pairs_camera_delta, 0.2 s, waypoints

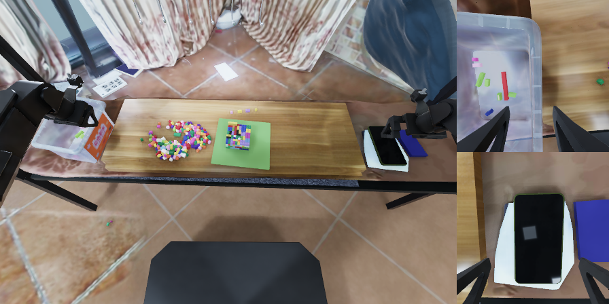R 558 -57 660, -1 26 97, 100 2 0, 100. L -445 -94 641, 3 24 97, 99 14 -6, 49. Base. Camera 612, 0 -50 -87

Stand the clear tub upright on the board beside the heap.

R: position x=+0 y=+0 z=+0 rotation rx=-0.1 ry=+0.0 rz=+0.0 grip=+1 | L: position x=+1 y=+12 z=+19 rotation rx=-0.9 ry=+0.2 rz=-0.6 grip=+1
